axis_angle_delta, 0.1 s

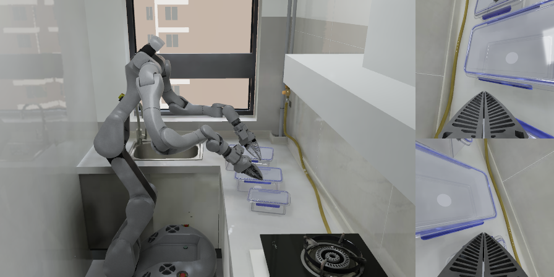R 567 -148 127, 75 11 -65, 64 -36 68, 0. L 600 105 129, 55 -31 -78, -82 -3 -57, 0. Base. Camera 262 -1877 978, 1 94 -34, 100 -2 0

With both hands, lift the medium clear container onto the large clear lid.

right position: 0.1 -0.2 -0.2; rotation: -0.64 -0.23 -0.73 0.2; gripper: 0.0
left position: 0.0 0.0 -0.2; rotation: -0.03 0.93 0.36 0.1
base: 0.0 0.0 0.0
